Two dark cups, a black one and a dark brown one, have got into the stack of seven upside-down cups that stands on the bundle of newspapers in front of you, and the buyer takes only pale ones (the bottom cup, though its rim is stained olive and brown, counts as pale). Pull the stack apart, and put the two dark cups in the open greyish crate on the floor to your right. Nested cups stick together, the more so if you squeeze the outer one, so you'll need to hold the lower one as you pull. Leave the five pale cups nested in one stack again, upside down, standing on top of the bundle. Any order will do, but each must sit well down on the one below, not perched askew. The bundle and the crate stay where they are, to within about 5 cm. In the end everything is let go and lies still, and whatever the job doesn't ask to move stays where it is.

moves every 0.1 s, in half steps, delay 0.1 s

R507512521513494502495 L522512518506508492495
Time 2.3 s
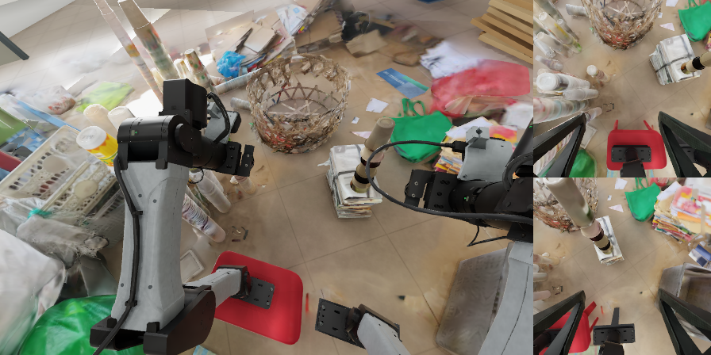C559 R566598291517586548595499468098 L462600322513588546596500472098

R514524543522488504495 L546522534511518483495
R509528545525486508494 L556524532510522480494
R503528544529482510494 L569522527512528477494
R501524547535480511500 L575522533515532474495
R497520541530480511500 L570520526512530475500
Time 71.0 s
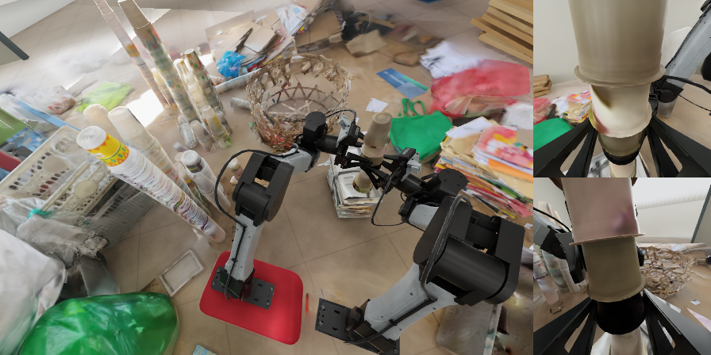C559 R559638338432501573573501568057 L559628336592500460460503409063

L505510503500498500494
L503510504499500502494
L501510503499500502494
L501510503499500502494
L499510502497500501495
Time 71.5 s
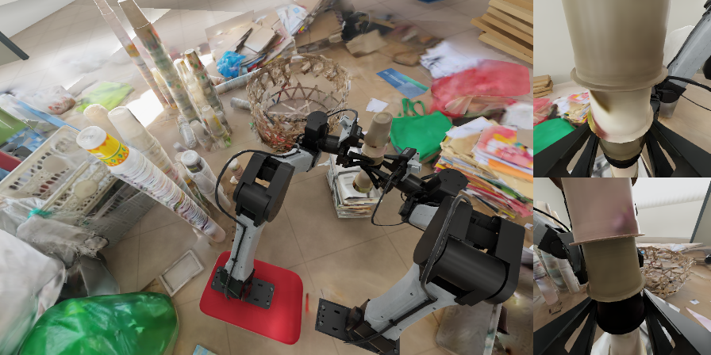C559 R559638338433501574574501567057 L560628336592500460460504408057

L499510502497500501495
L499506502497500501507
L499502502
L497498501
L497494501
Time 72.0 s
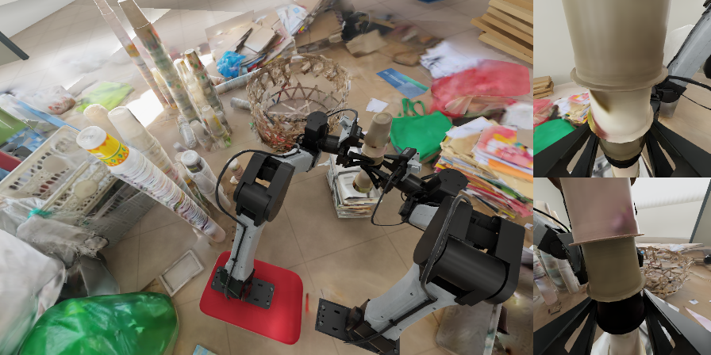C559 R560638338433501574574501567057 L560628336592500460460505408057

L495464502
L490434502
L489430499
R497502496 L486402497504500496500
R497502496 L484372496507500495500
R496502498 L483368494510500494500
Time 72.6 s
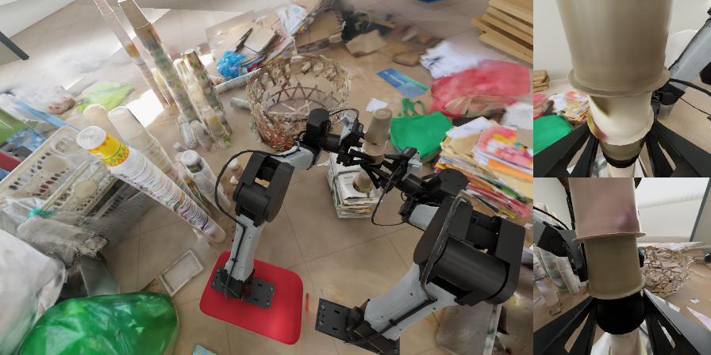C559 R560638338433501574574502567057 L560627337592501460460497409057

R496502498 L484386492514500489500
R498504499 L483424494513500491500
R510502489 L487456496507500495500
R521504479 L487462496
R541504462496518500500 L486460497504500496500
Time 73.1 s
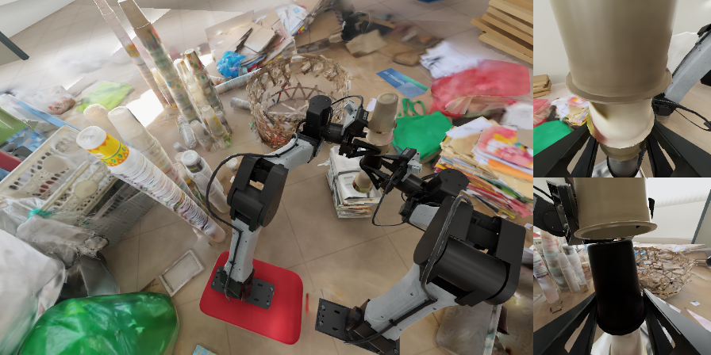C559 R560638337432500573573500568057 L560616337591500459459501409057

R552504450493534501500 L486462497504500496500
R553504443493546496500 L487464496
R555506447494552495500 L488470496
R548514457494556495500 L498510495502500501500
R542522465490558497500 L506552496
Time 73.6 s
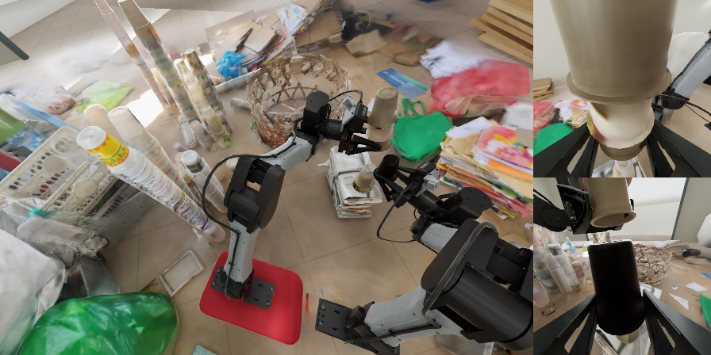C559 R568637326447503585585500553057 L559611337592499460460503408057

R534524472488560501500 L513586497499500506500
R535524475490562502500 L517612497496500507500
R535524475490564502500 L521632497496500509500
R533530474488564505500 L523646498493500510500
R531528473488562507500 L524646496492500512500
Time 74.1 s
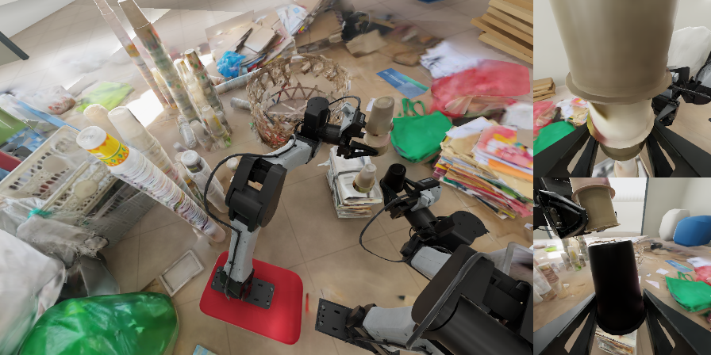C559 R571639319478508597598499522057 L559619337592501461461505408057

R528526476489558508500 L526634493493502510500
R526524479492550507500 L523614489494502508500
R528526476491552509500 L517592488494502508500
R526530470491556509500 L513572487492502507500
R524528465491558509500 L511562487493502505500
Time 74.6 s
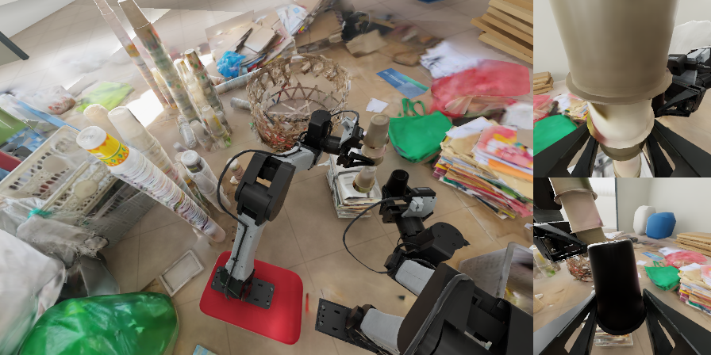C559 R572642315506512599600499494057 L561632338592503461461504408057

R528528467491556509500 L511562487492502507500
R529526468492552507500 L511566487488502510500
R529526474492540507500 L511566487488502510500
R525528472492536507500 L508554488493500505500
R520526472494536508500 L504532493
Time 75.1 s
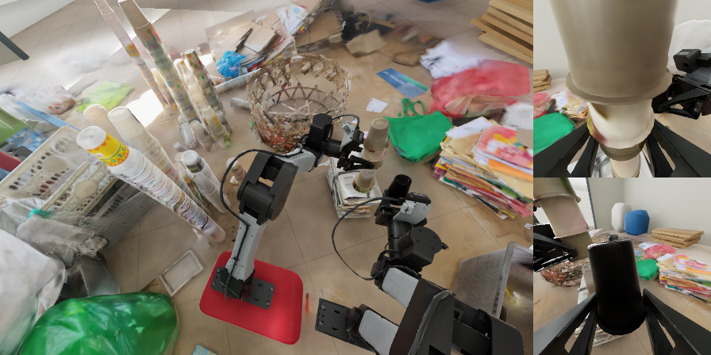C559 R573644311530514594595498470057 L562637337592504461461502408056

R514528471494536508500 L501510498
R515526470494536508500
R518522473495530506500
R516520477496522507500
R513520482496516507500
